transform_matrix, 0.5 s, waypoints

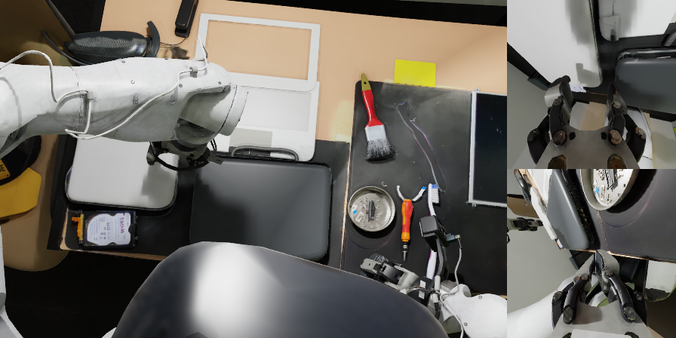R 251 -184 68, 24 71 -66, -21 -62 -75, 0. L 348 209 88, -21 29 -93, -3 -96 -29, 61. Camera 177 9 1024, 20 5 -98, 26 -97 0
right matrix: 0.947 -0.209 0.243 0.251 -0.320 -0.625 0.712 -0.184 0.003 -0.752 -0.659 0.068; gripper: 0.000
left matrix: 0.977 -0.035 -0.211 0.348 0.029 -0.956 0.291 0.209 -0.211 -0.291 -0.933 0.088; gripper: 0.061

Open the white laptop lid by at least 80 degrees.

right matrix: 0.947 -0.208 0.244 0.251 -0.320 -0.624 0.713 -0.184 0.004 -0.753 -0.658 0.068
left matrix: 0.964 0.101 -0.246 0.366 0.175 -0.937 0.303 0.229 -0.200 -0.335 -0.921 0.089; gripper: 0.060
